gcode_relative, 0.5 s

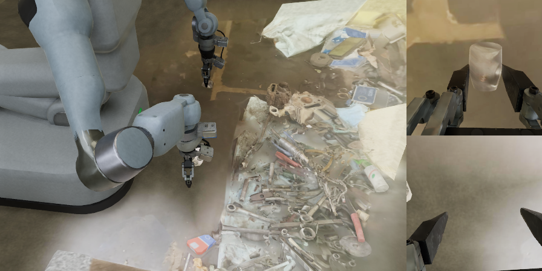R 248 -137 98, 0 0 -100, 11 -99 0, 84. L 248 443 79, 0 1 -100, -9 -100 -1, 36. Camera 386 -845 1000, -9 71 -70, 99 11 -1

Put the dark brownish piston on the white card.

T1 G91 G1 X-3.0 Y-44.9 Z9.9 A0.1 B0.4 C-1.0 S99.5
T2 G91 G1 X1.8 Y-70.0 Z1.2 A-0.1 B-0.2 C-1.6 S23.3
